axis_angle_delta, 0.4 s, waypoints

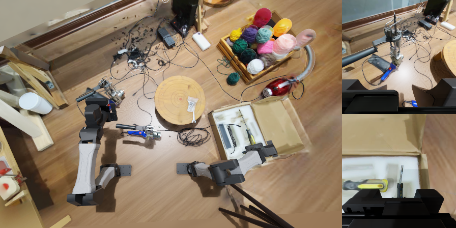R 102 -626 87, 12 -52 -85, -97 -23 1, 30. L 334 250 230, 74 0 -67, 1 -100 1, 73. Camera 107 -33 1079, 25 -8 -97, -2 -100 8

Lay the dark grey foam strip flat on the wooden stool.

right position: 0.8 0.9 5.0; rotation: 0.18 0.26 0.95 9.1; gripper: 3.0
left rotation: 0.04 1.00 -0.04 0.1
